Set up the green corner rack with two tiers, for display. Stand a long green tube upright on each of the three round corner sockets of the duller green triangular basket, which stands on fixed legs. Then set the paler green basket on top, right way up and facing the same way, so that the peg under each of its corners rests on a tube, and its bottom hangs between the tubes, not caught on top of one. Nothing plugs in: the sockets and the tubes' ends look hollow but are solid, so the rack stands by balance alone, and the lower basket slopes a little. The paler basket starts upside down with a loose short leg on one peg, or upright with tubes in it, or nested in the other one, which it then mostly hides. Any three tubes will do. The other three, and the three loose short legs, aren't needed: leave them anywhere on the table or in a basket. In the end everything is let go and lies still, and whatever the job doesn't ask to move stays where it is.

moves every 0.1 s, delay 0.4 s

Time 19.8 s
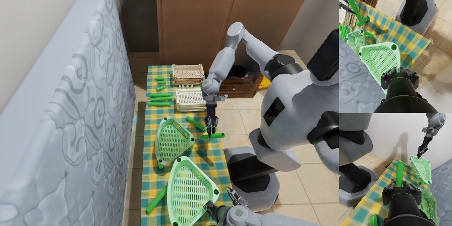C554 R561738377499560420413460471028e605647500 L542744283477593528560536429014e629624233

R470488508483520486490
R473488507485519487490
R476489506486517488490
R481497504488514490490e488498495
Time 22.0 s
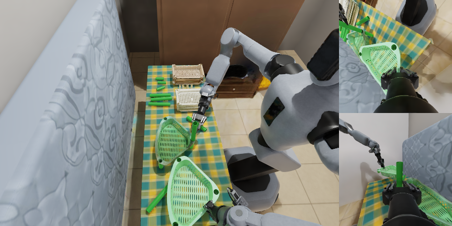C554 R538736381463520409408504539028e597650496 L542744283477593528560536429014e629624233

R499500500501501500526
R499500500501501500526
R500499500500500500522
R500500501500500500506
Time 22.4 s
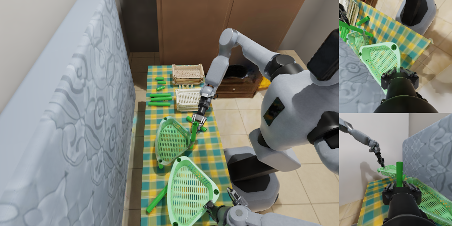C554 R538737381463520409408504539028e595650496 L542744283477593528560536429014e629624233

hold
hold
hold
hold
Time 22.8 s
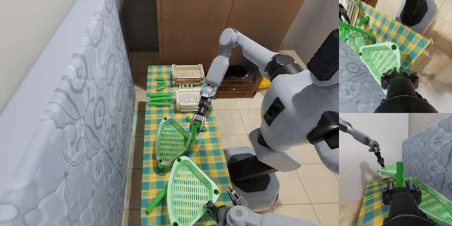C554 R537737381462521410408504539052e597649496 L542744283477593528560536429014e629624233

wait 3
R504496508503500499500
R507492517505500498500
R511486527508499497500
R514485532510498496500
R509494531511492499500
R506507526512485502500
R499518528515481504500
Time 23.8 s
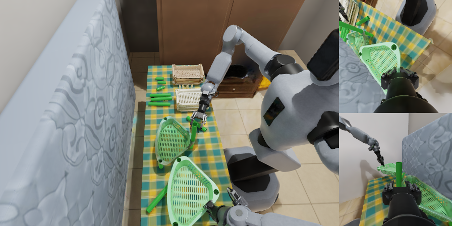C554 R540736388464530412408504539052e605647500 L542744283477593528560536429014e629624233

R497522528515479505500
R496523527515477505500
R496525528516477505500
R496524528516478505500
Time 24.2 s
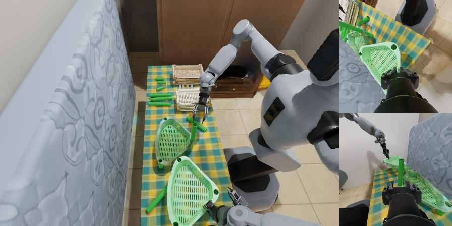C554 R545739401484548414401496516052e612643502 L542744283477593528560536429014e629624233

R497523527515478505500
R498524527515477504500
R499525527515477504500
R499525527515477504500
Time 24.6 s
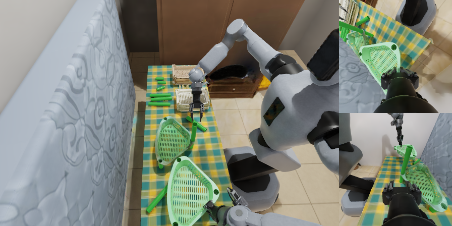C554 R545749412507566425402490482052e600641498 L542744283477593528560536429014e629624233

R501524527515478503500
R501523524514480503500
R502522522513481503500
R506524514509485502500
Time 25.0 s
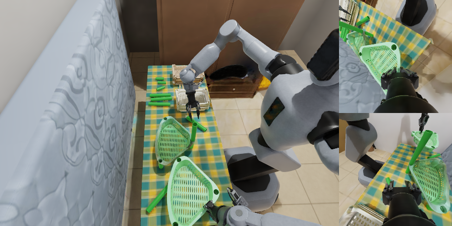C554 R545759424524581447415492448052e588639491 L542744283477593528560536429014e629624233

R508527505506490501500e487512490
R509524501504495500500e493513495
R506516496
R502507496
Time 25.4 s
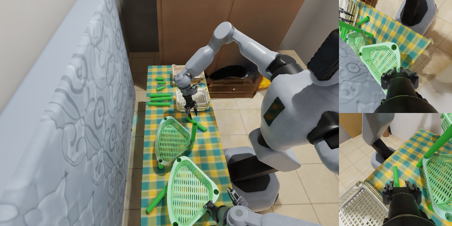C554 R546769431531589467430498429052e581639486 L542744283477593528560536429014e629624233

R501503498
hold
hold
hold
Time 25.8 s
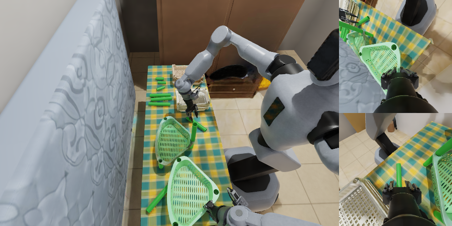C554 R549774431532590470432500427052e578642484 L542744283477593528560536429014e629624233

hold
R504510497
R508520493
R511522493500499499500
R509518495
R504509498500499499460
R502503500500500499460
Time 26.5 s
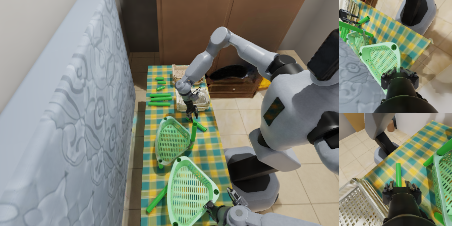C554 R549778429531590470432500427052e577643483 L542744283477593528560536429014e629624233

R499500500500500500460
R501500500500500500473
R501500500500500500473
R501500500500500500473
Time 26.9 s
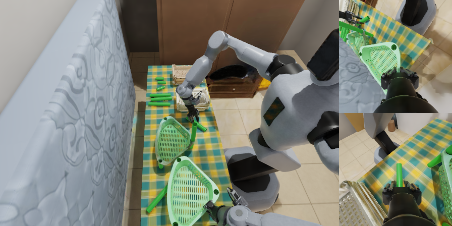C554 R551783428533590470433500426028e575646481 L542744283477593528560536429014e629624233

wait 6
R499489500
R499478500
R489466493499495506490
R481460485497491511490
R471457475495486517490
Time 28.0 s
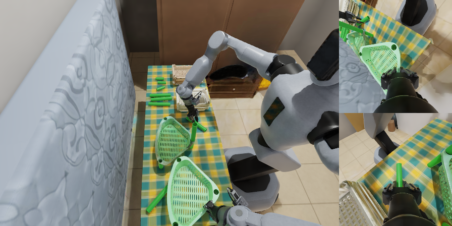C554 R552780428533590470433500426028e577644482 L542744283477593528560536429014e629624233

R465460471494483521490
R464460468494481522490
R465460469494482522490
R464460468494482522490
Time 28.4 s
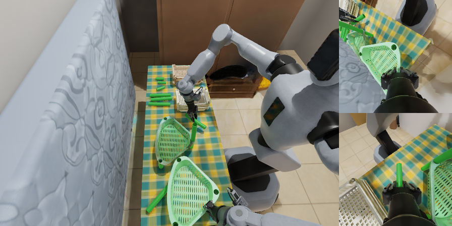C554 R544767424523593471442489419028e581638485 L542744283477593528560536429014e629624233

R465461469494482521490
R465461469495482521490
R464461470495482522490
R464460469494482522490
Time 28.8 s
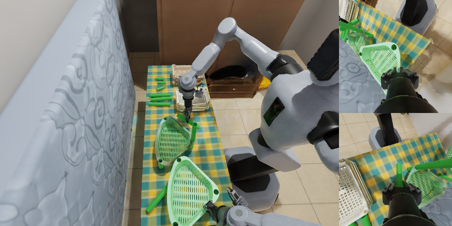C554 R527750411498594466477467409028e585633488 L542744283477593528560536429014e629624233

R464461471494482522490
R464462471495482522490
R464463471495483521490
R466470467495483521490e489494491
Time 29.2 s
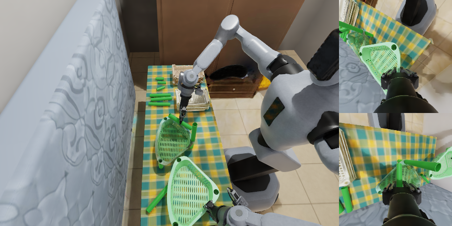C554 R512735398479587456514458410028e586632489 L542744283477593528560536429014e629624233

R469478464495483522490e485496487
R476491460495482521490
R479501456495482521490
R483511451496483520490
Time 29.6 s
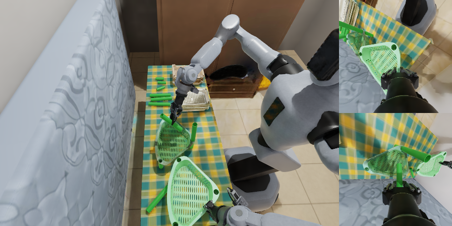C554 R500722387467576444546461420028e584632487 L542744283477593528560536429014e629624233

R485514447496483520490
R487516450496484519490
R487516455496485518490
R489521467497489513490
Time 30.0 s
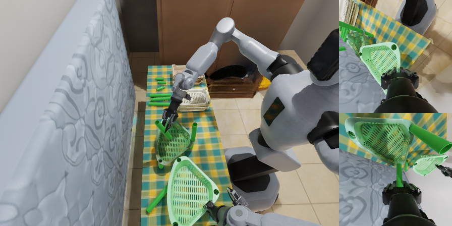C554 R490720365462557428578478441028e574635478 L542744283477593528560536429014e629624233

R491525477498493508490
R494524490499497504490
R497519496
R498510500e496501493
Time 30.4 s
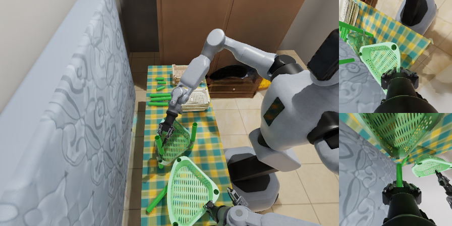C554 R486727348465545417591494459028e564643468 L542744283477593528560536429014e629624233

R499504499e497497495
hold
R498499499
hold
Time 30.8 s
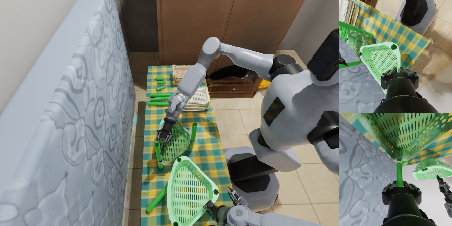C554 R486733347466543417592496460028e561647463 L542744283477593528560536429014e629624233

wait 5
R501504501
R501507501501500500490
R502509501
R501509500
R501509501
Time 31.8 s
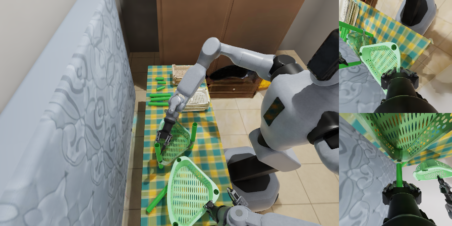C554 R485733347466543416592497460028e561647462 L542744283477593528560536429014e629624233

R501509501
R500507501e497498494
R500506500e496496493
R500503500
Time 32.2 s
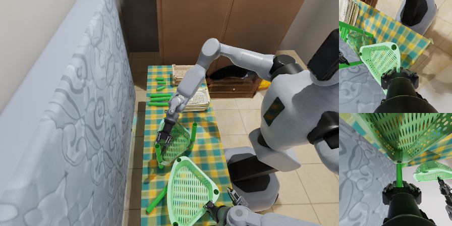C554 R485736347466544417592497461028e560647461 L542744283477593528560536429014e629624233

hold
R499500501500500500525
R499500501500500500525
R500500500500500500522
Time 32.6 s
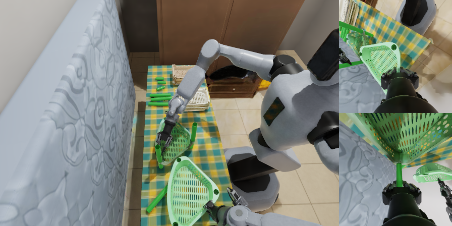C554 R486738347466544417592497461028e559647460 L542744283477593528560536429014e629624233

R501500500500500500507
hold
hold
hold
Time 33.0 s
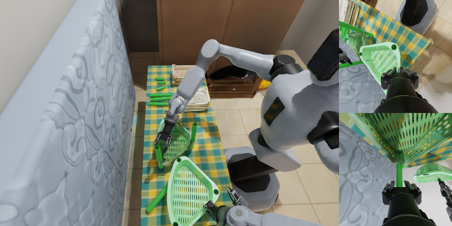C554 R485738347466544417592497460051e559647460 L542744283477593528560536429014e629624233

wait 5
R504497510
R508494519
R511491531
R515489536500500499500
R510498546502506496490
R504508551504512494490
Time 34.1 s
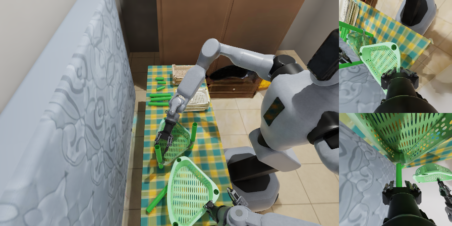C554 R487736352465544417592497460052e563645465 L542744283477593528560536429014e629624233

R501516555506515492493
R500517558506516491500
R499517560506517491500
R499518561506517491500e519490517
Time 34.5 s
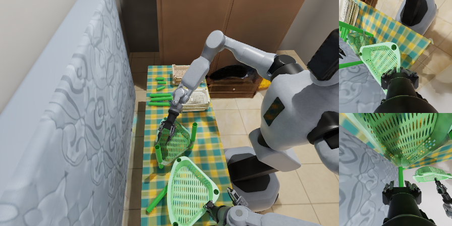C554 R490736369460548422588495452044e570641474 L542744283477593528560536429014e629624233

R499518560506517491500e517491514
R498518560506517491500
R499518560506517491500
R498517561506517491500
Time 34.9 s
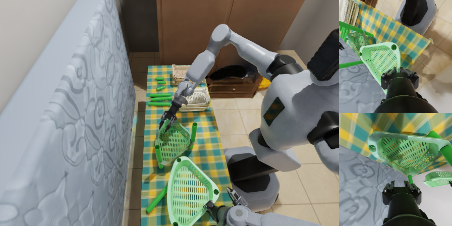C554 R489744394450560438572489432043e578638483 L542744283477593528560536429014e629624233

R497517561506517491500
R496517563506517492500
R496517563506517492500
R497518564507517491500
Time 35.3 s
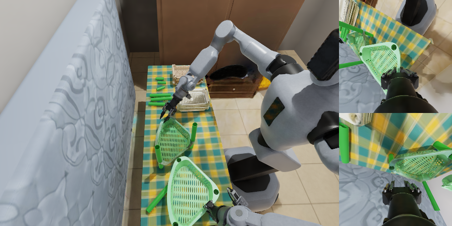C554 R488751419446572457551488415043e584636488 L542744283477593528560536429014e629624233

R496517564507517491500
R496517564507517492500
R496518559506516492500
R497518553505515492500
